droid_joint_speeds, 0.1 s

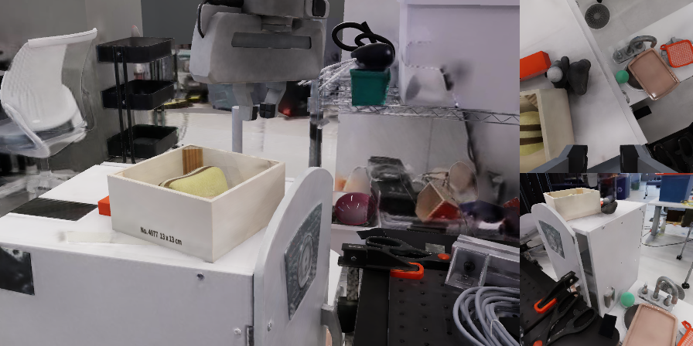R joints 11 6 -22 -155 23 161 38, 395 -91 98, 5 9 -100, -43 -90 -10, 23. Camera 215 527 242, 26 -91 -33, -96 -28 0

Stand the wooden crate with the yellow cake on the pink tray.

[0.14, -0.06, -0.01, -0.06, -0.36, 0.04, 0.35, 0.75]
